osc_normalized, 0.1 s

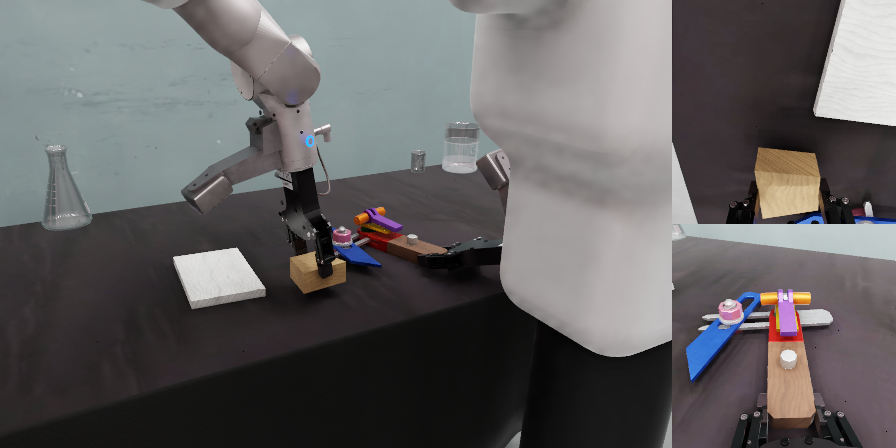R 352 -71 13, 90 28 -34, 30 -96 0, 42. L 348 139 45, 2 -17 -99, 99 11 0, 55. Camera -321 454 366, 83 -44 -34, -46 -89 0

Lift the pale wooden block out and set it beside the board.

[0.000, 0.000, 0.000, 0.000, 0.000, 0.000, 1.00, -0.003, 0.004, -0.016, 0.000, 0.000, 0.000, 0.61]
